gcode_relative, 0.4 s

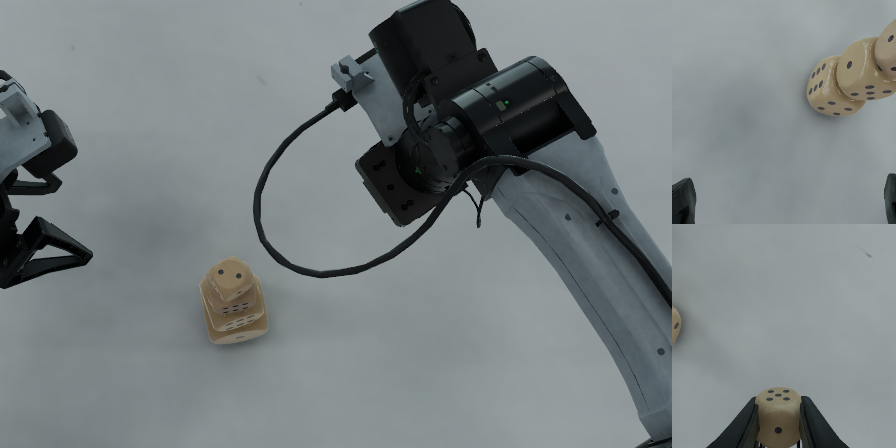R 333 -121 198, 19 15 -97, 60 -80 -1, 19. L 309 178 150, 2 -69 -72, -84 -40 36, 92. Camera 48 7 972, 29 -9 -95, -2 -100 9

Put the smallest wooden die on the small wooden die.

T1 G91 G1 X-26.0 Y48.8 Z17.3 A0.2 B-0.2 C6.6 S0.0
T2 G91 G1 X0.0 Y0.0 Z0.0 A0.0 B0.0 C0.0 S92.7
